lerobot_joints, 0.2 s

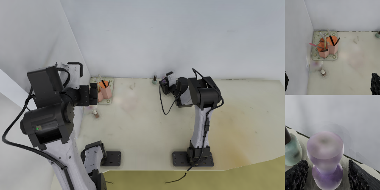R joints 6 126 46 57 -24 -9, 478 -116 17, 80 48 -36, 52 -86 -1, 49. L joints 19 52 98 -87 15 13, 169 244 394, 78 0 -63, -1 -100 -1, 94. Camera -141 44 856, 52 -2 -85, 0 -100 3
{"right_j1.pos": 5.7, "right_j2.pos": 126.1, "right_j3.pos": 46.0, "right_j4.pos": 57.0, "right_j5.pos": -24.3, "right_j6.pos": -8.8, "right_grip.pos": 52, "left_j1.pos": 19.0, "left_j2.pos": 51.7, "left_j3.pos": 98.0, "left_j4.pos": -86.6, "left_j5.pos": 15.1, "left_j6.pos": 12.7, "left_grip.pos": 100}

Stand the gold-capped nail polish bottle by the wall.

{"right_j1.pos": 4.9, "right_j2.pos": 122.9, "right_j3.pos": 43.5, "right_j4.pos": 56.4, "right_j5.pos": -25.1, "right_j6.pos": -9.2, "right_grip.pos": 52, "left_j1.pos": 19.0, "left_j2.pos": 51.7, "left_j3.pos": 98.0, "left_j4.pos": -86.6, "left_j5.pos": 15.1, "left_j6.pos": 12.7, "left_grip.pos": 100}
